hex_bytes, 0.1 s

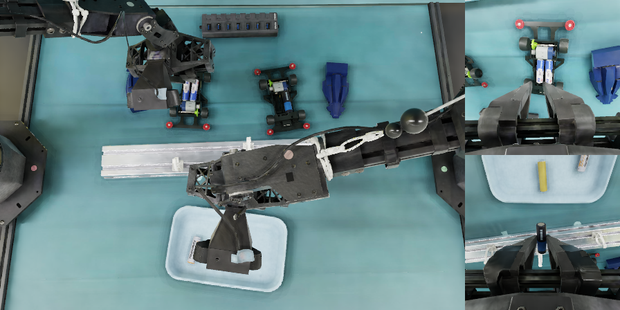R 10 676 129, 2 100 9, -99 1 13, 13. L -90 722 355, 21 98 -2, -98 21 4, 15. Camera 792, 0 96 27, 100 0 0

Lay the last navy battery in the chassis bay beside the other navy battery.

6B879D7F87F67C7779FFF800800800800800800C62
